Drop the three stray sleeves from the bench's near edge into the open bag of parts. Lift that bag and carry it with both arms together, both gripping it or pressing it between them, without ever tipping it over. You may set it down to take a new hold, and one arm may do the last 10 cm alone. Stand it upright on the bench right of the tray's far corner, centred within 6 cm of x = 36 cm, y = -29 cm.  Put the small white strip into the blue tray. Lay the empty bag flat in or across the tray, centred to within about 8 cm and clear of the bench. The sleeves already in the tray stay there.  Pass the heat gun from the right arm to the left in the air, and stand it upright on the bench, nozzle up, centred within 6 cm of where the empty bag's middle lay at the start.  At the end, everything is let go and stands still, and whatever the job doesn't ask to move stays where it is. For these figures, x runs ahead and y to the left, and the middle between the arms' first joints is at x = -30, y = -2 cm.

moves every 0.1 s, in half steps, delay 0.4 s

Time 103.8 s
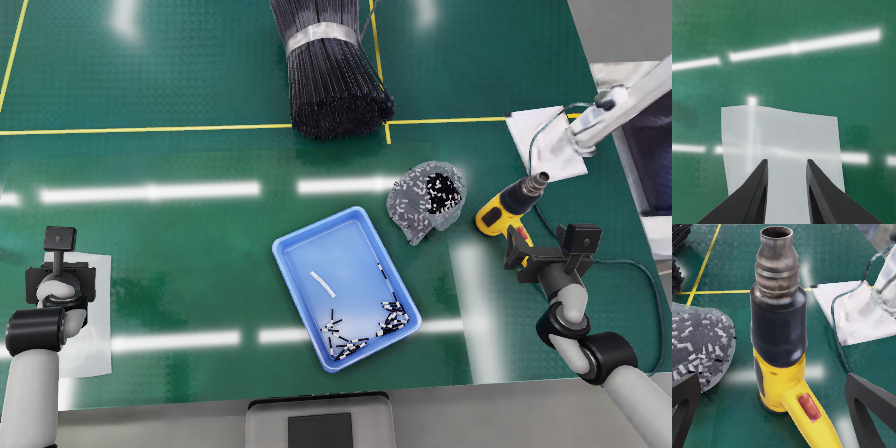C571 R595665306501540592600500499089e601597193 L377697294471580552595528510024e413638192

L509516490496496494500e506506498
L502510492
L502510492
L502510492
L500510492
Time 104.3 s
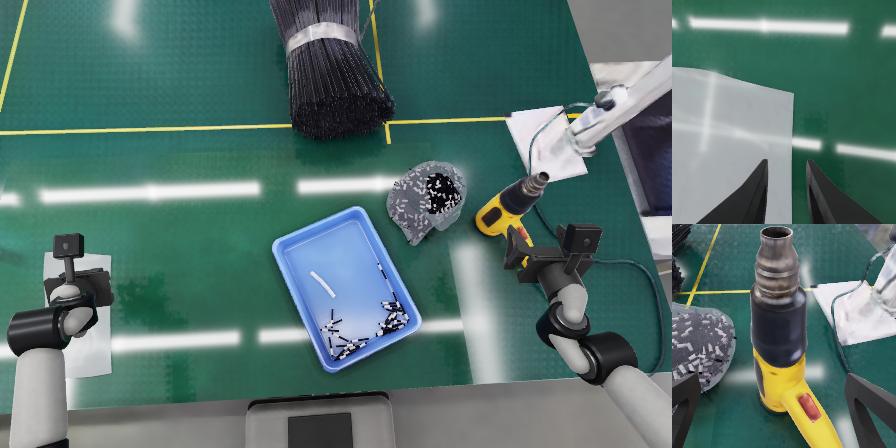C571 R595665306501540592600500499089e601597193 L382702291480585548598513517024e416640193

L500510492
L500508494
L500506496
L500504496
hold
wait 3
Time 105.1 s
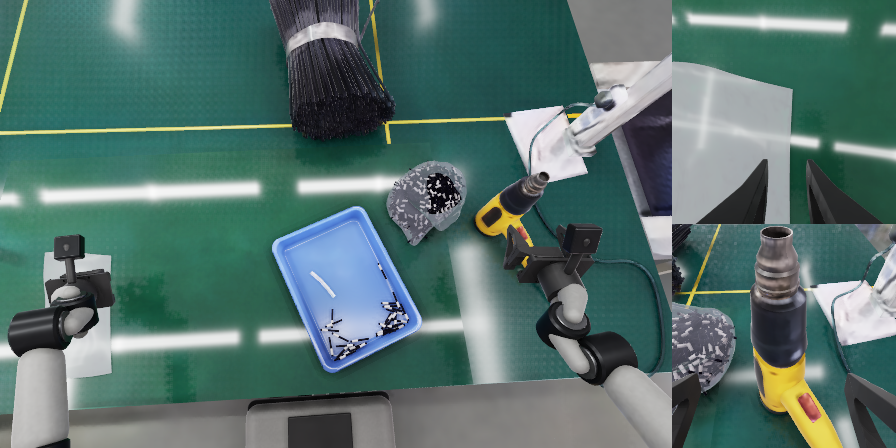C571 R595665306501540592600500499089e601597193 L383703290481586547598513517024e417641193

hold
L496516508
L493532512
L495534514
L503522518504504500500
L501508518
L501508510
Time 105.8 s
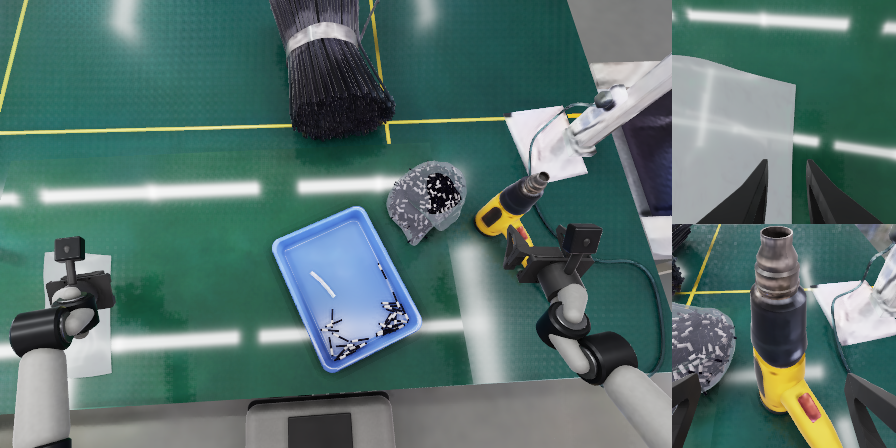C571 R595665306501540592600500499089e601597193 L381707290480586546597513519024e417641193

L504510508
L506506508
L504504506
L504504508
L504506506
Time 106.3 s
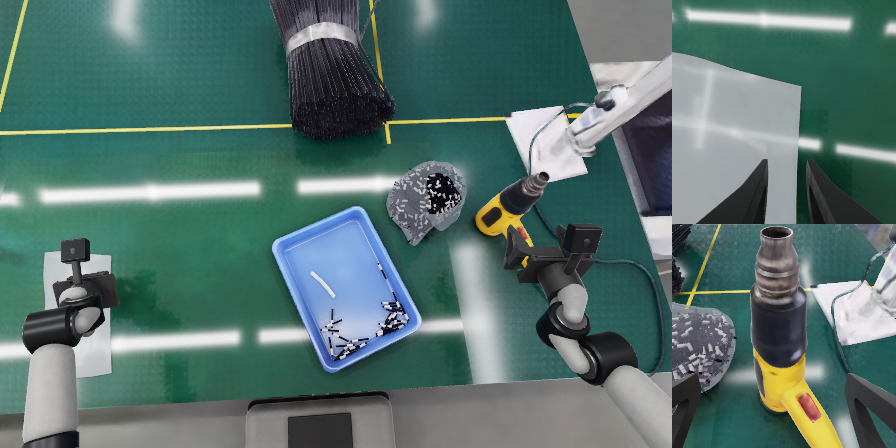C571 R595665306501540592600500499089e601597193 L381712291480586547598512518024e419640196

L506508506
L504508506
L506510504
L506508502
L506506502
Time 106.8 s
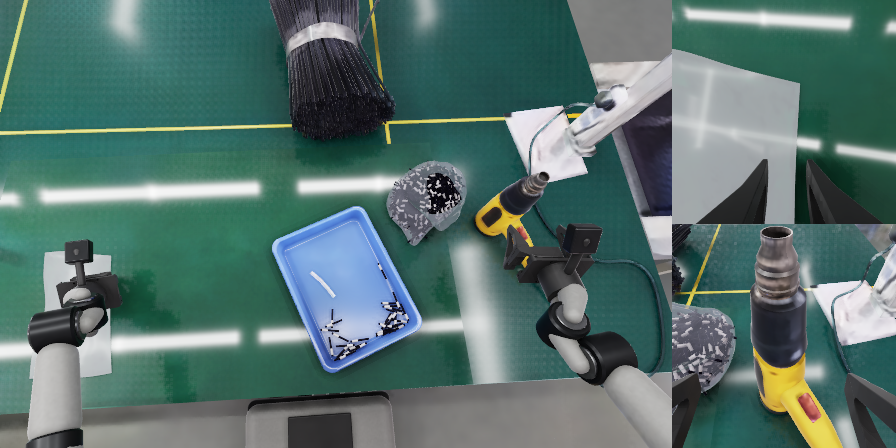C571 R595665306501540592600500499089e601597193 L380713292480586548597513518024e419640197

L508506500
L508506500
L508506500
L508506500
L506506500
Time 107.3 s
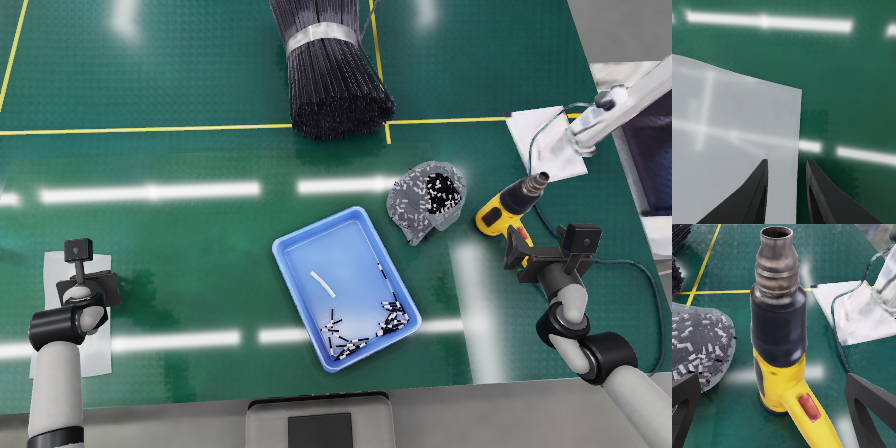C571 R595665306501540592600500499089e601597193 L380713292480585548597513518024e420639198

L506504500
L506504500
L506504500
L506504500
L506504500
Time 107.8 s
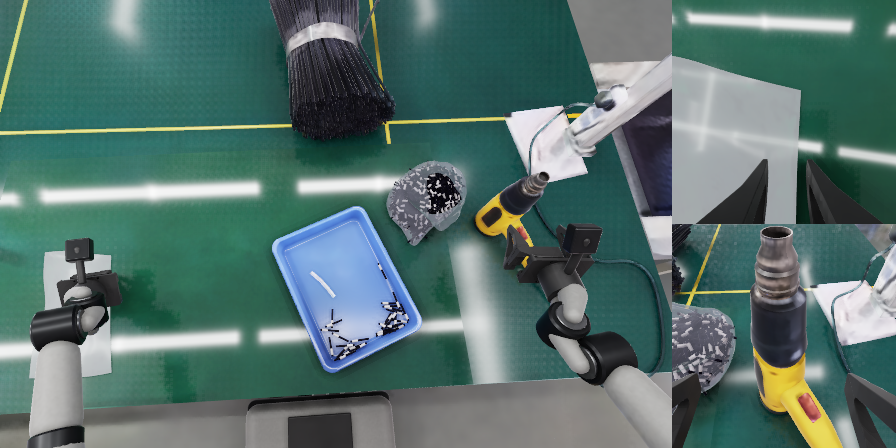C571 R595665306501540592600500499089e601597193 L380714292479585548597513518024e420639198

L506504500
L506504498
L506504498
L506504500
L500504498
L494504498
L490502497
L486502493
L483504481
L481506471
L478508457
L473508447
L467508440496496502500
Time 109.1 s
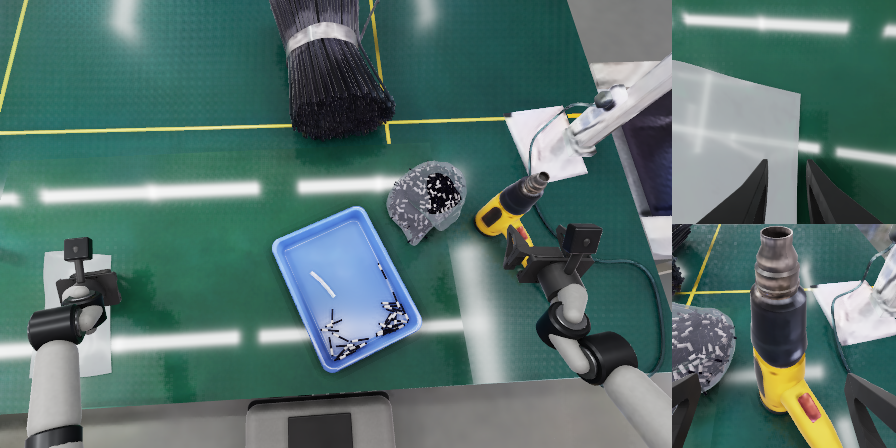C571 R595665306501540592600500499089e601597193 L380713293481585550598512516024e418640196

L467510438496496502500
L469510438
L471508440494498502500
L469510440494500502500
L469508440
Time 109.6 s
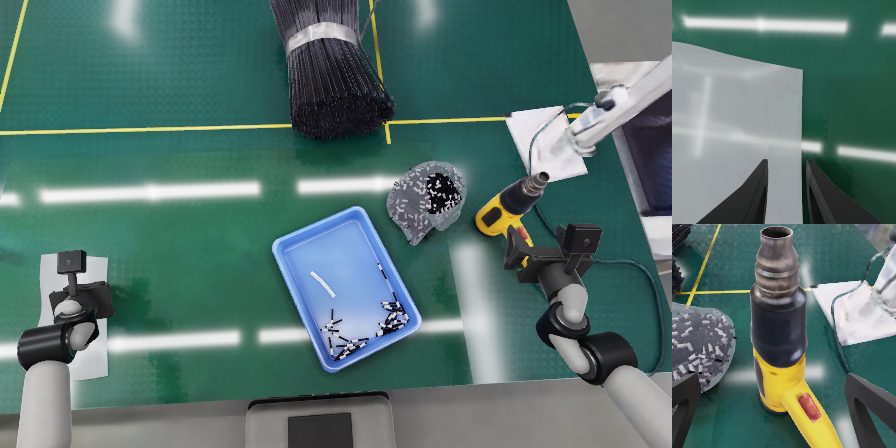C571 R595665306501540592600500499089e601597193 L378713285482584551598512515024e416642188

L469510438
L473510441496500502500
L475510443
L473510443494500500500
L473508443494500500500
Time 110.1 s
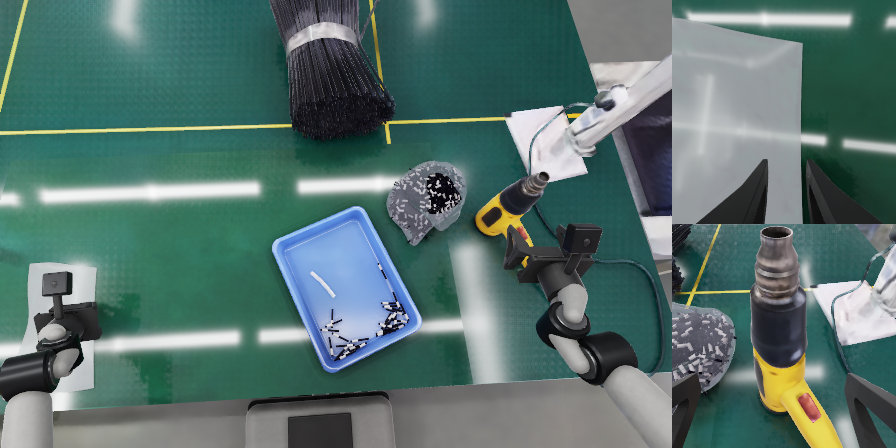C571 R595665306501540592600500499089e601597193 L373713275482584551598512514024e412644178

L473508441494502502500
L475510443
L475508445496502502500
L475510445
L477508445496502500500
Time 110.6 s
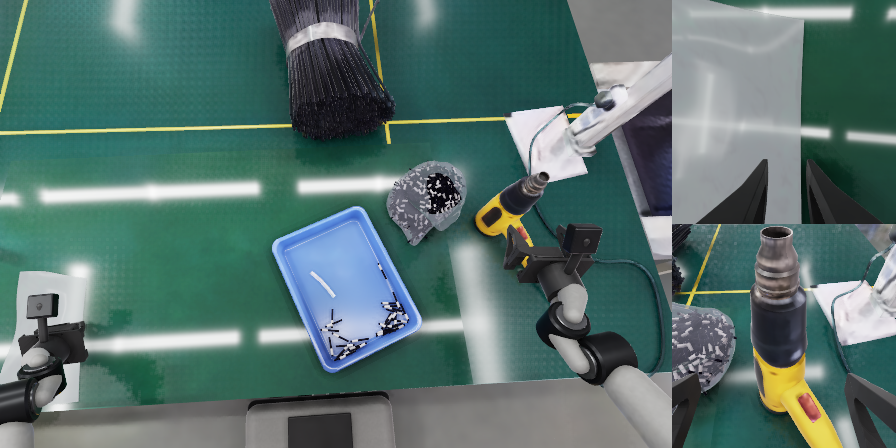C571 R595665306501540592600500499089e601597193 L368713264483585551599512511024e409644168

L477508447
L478508453496502502500
L484508461
L489508471
L489508475496500500500
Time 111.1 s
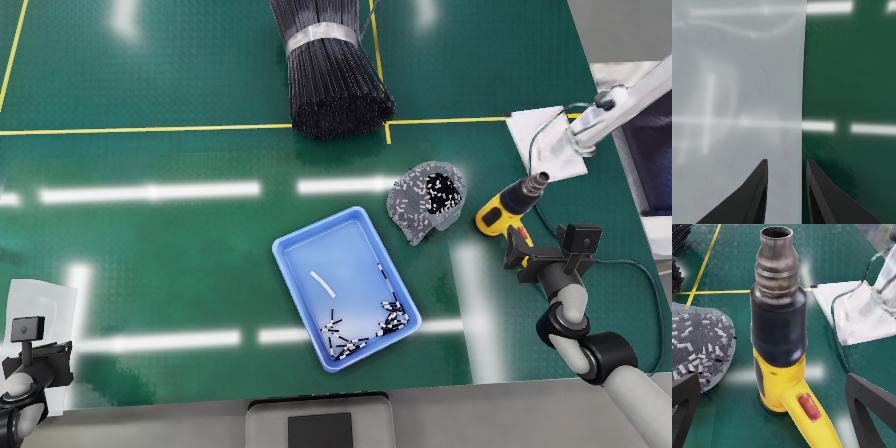C571 R595665306501540592600500499089e601597193 L364713255485584551599512509024e408643160

L489506473
L487506471
L489508473496500500500
L489508475
L487508473
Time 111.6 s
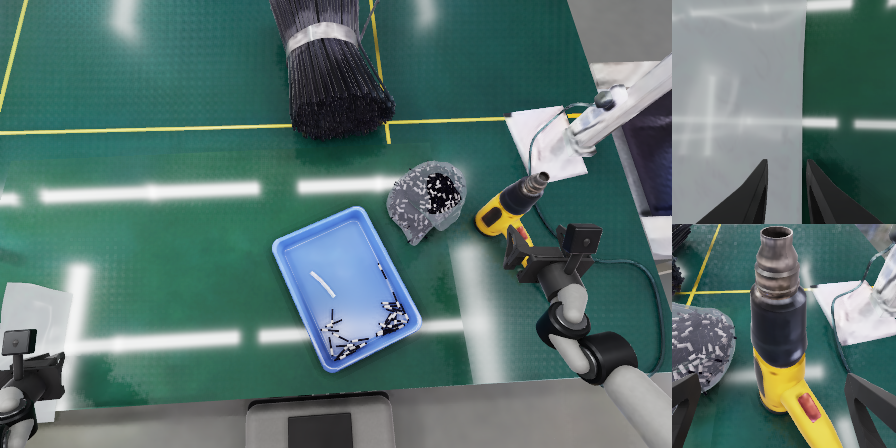C571 R595665306501540592600500499089e601597193 L362713252485584552599513507024e407642156

L489508475496500502500
L491508480
L493508482
L493508484
L493506484
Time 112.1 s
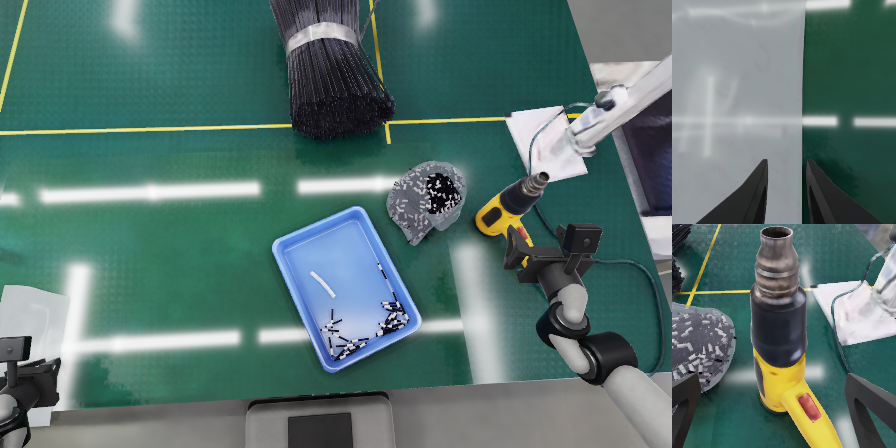C571 R595665306501540592600500499089e601597193 L361713249486584552599513506024e407642154

L495506484
L495506486
L497506490
L497506490
L498506492
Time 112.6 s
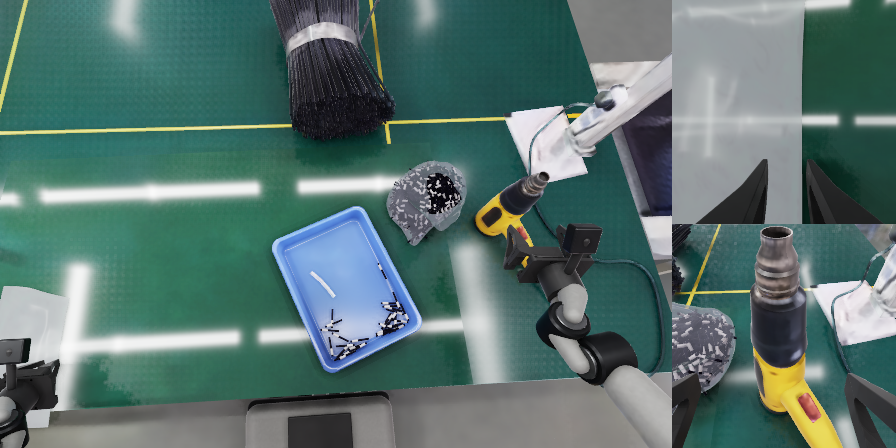C571 R595665306501540592600500499089e601597193 L360713248486584552599513505024e406641153

L498506492
L498506494
L500506494
L500504494
L500504494
L500504496
L500504496
L500504496
L500504496
L500504496
L500504498
L500504496
L500504496
L500504496
L500504498
L495504488498502500500
L489504477498504500500
L485504471498506500500
L487506471
L487506473500504500500
L487506475500504500500
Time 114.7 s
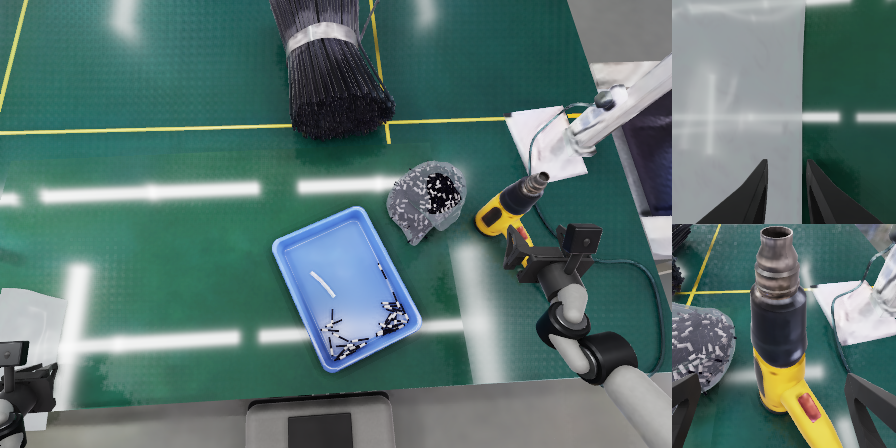C571 R595665306501540592600500499089e601597193 L359713246487585551599513504024e406641152

L499474484
L507446488
L512452507
L508462534508508500500
L502470536508506502500
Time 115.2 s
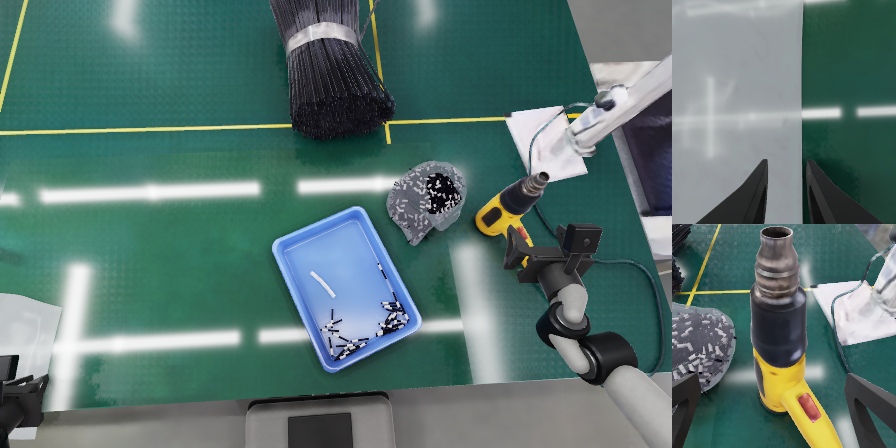C571 R595665306501540592600500499089e601597193 L356713239488586550599513502024e406639148

L502470534510504503500
L502472534510504503500
L502472534510504503500
L501476528508504502500
L501482518
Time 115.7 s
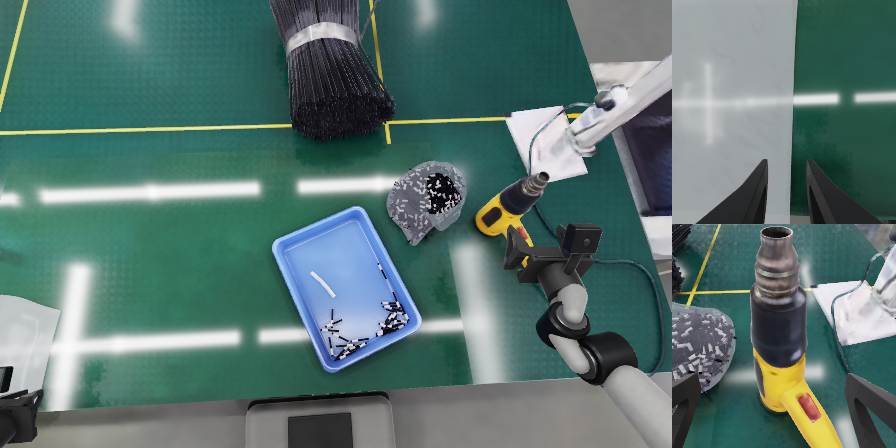C571 R595665306501540592600500499089e601597193 L357711235489588547599512502024e406638145

L500492508
L500498504
hold
hold
hold
